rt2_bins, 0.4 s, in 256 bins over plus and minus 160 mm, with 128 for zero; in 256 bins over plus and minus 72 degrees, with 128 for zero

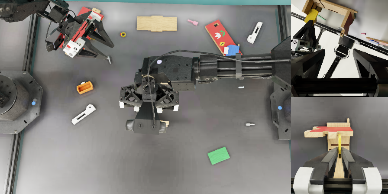R -32 20 89, -25 1 -97, 3 100 0, 3. L 138 151 127, -44 -76 -48, 88 -24 -42, 49. Camera -173 14 812, 25 2 -97, 3 -100 -1

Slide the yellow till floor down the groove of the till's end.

0 128 128 120 128 128 128 255 128 128 128 128 128 128 48
